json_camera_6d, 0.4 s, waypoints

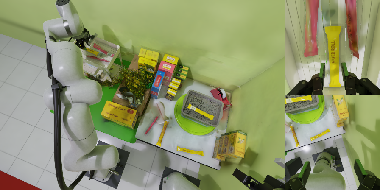R 386 310 553, 15 14 98, 82 54 -21, 91. L -392 -340 1059, 0 34 94, -43 85 -31, 38. Camera 1134, 0 -36 -93
{"right": {"position": [0.386, 0.310, 0.553], "rotation": [0.554, -0.831, 0.036, 0.818, 0.537, -0.205], "gripper": 0.091}, "left": {"position": [-0.392, -0.340, 1.059], "rotation": [0.904, 0.403, -0.140, -0.427, 0.850, -0.308], "gripper": 0.038}}

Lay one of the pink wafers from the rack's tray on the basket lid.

{"right": {"position": [0.386, 0.310, 0.553], "rotation": [0.555, -0.831, 0.037, 0.818, 0.537, -0.206], "gripper": 0.091}, "left": {"position": [-0.313, -0.273, 1.009], "rotation": [0.957, 0.271, -0.103, -0.290, 0.897, -0.334], "gripper": 0.038}}
